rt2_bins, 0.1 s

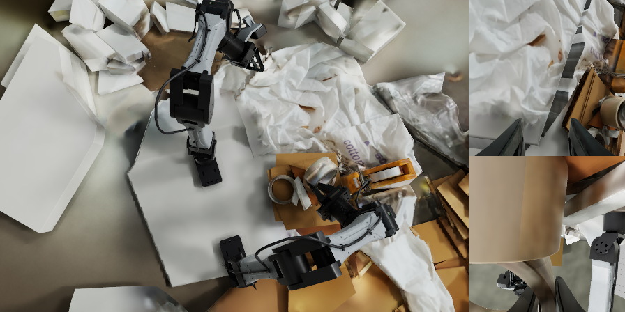R 283 -23 174, -30 83 -48, -92 -38 -10, 12. L 233 364 222, 60 -40 -70, 34 -66 67, 33. Camera 20 -84 1113, 7 22 -97, 95 -30 0

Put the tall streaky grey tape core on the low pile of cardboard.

0 130 129 133 128 125 128 247 130 106 130 138 126 103 150
